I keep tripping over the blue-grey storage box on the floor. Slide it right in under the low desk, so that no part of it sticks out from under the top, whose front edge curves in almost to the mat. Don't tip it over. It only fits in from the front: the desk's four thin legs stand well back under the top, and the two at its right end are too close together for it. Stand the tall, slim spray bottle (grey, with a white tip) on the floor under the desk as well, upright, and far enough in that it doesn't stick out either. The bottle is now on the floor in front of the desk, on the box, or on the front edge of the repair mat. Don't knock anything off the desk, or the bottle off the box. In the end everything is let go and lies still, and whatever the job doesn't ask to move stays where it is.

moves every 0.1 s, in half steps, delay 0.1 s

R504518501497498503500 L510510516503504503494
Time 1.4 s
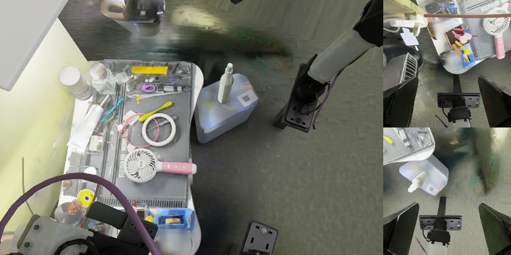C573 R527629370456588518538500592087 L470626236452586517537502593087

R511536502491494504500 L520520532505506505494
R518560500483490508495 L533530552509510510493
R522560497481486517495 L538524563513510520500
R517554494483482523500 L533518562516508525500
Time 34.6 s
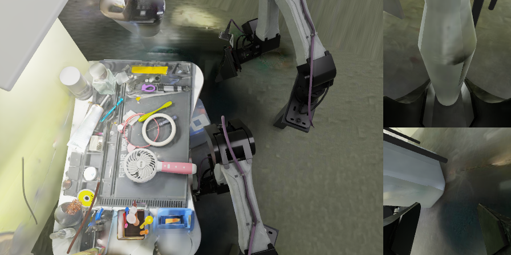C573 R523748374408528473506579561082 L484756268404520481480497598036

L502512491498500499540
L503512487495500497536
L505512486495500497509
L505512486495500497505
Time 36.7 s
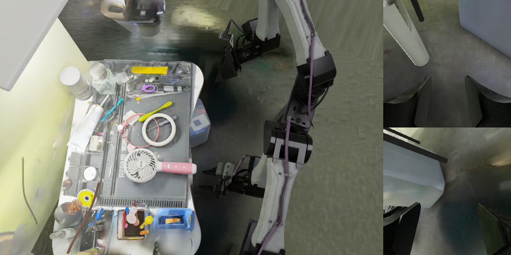C573 R523748374408528473506579561082 L510755282405518525528518594040

L547508575470526497485
L549504585470526495485
L546504580473524492490
L551502591471528492484
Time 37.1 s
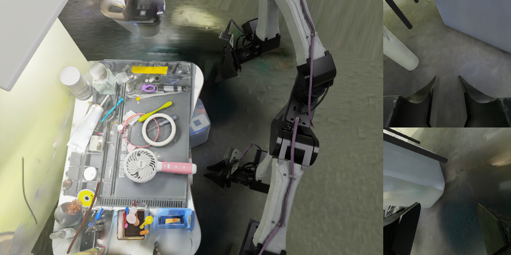C573 R523748374408528473506579561082 L515755291407519532537533587025

L551502595470530493485
L546504581475528492491
L546502588475528492500
L547500594473530492500
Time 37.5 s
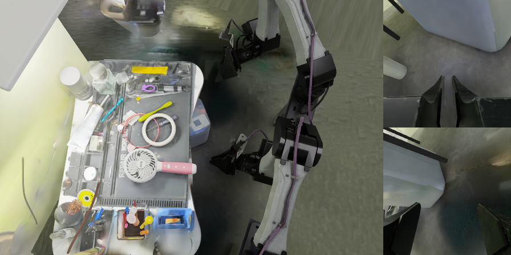C573 R523748374408528473506579561082 L519756299410523537543545578010

L544500607474532494500
L541496611474534494500
L526496609474532496500
L517496605477530497500
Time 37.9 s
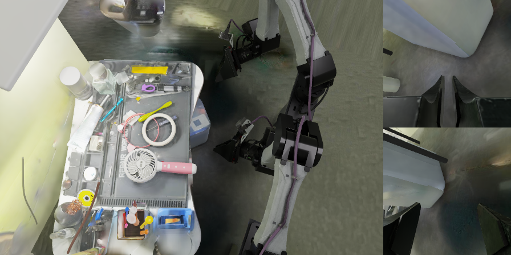C573 R523748374408528473506579561082 L524756312415528544552558563010

L509496582486522495500
L502498569489518496500
L502502559491518496500
L502504561493516496500
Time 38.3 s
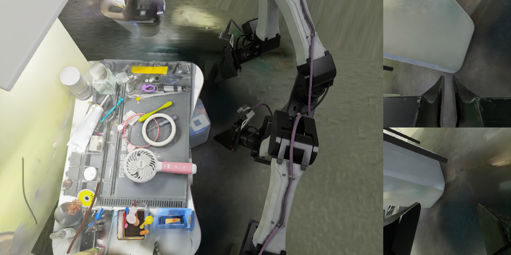C573 R523748374408528473506579561082 L523754321416530546553564555010

L501506555495514495500
L501510547497514495500
L501516539495512495500
L500518533495512495500
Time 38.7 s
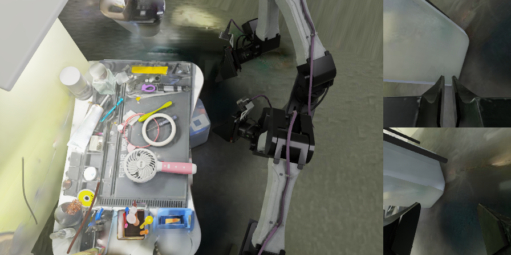C573 R523748374408528473506579561082 L522753327417530547553566553010

L502522526497512495500
L500526518495512495500
L500528518495510495500
L499528523497510495500
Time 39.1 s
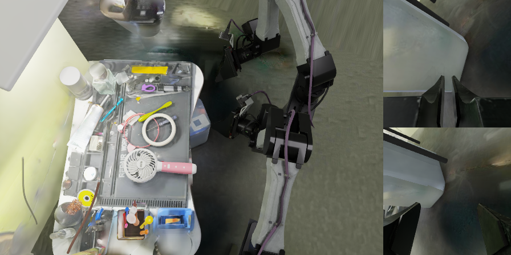C573 R523748374408528473506579561082 L521752330417529547553568551010

L503528520497510495500
L503530512497510495500
L506534507496510493500
L505534505496510493500
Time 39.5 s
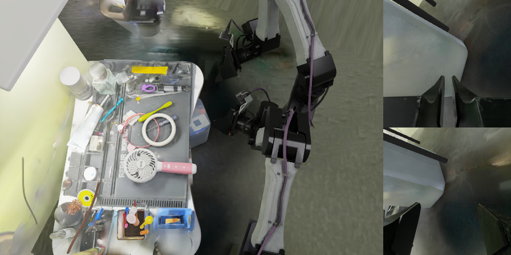C573 R523748374408528473506579561082 L521751332416529547552568551010

L506532507498510492500
L506532507498510492500
L506530507498510492500
L506532507498510492500
L506532507498510492500
L506532507498510492500
L506532507500510492500
L506532507500510492500
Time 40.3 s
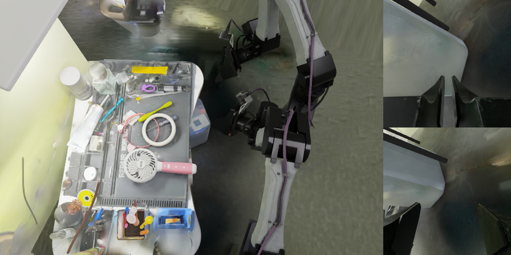C573 R523748374408528473506579561082 L521752332417529547553569550010

L506526507500508492500
L507516511504506493500
L505512513504506493500
L505512513504506493500
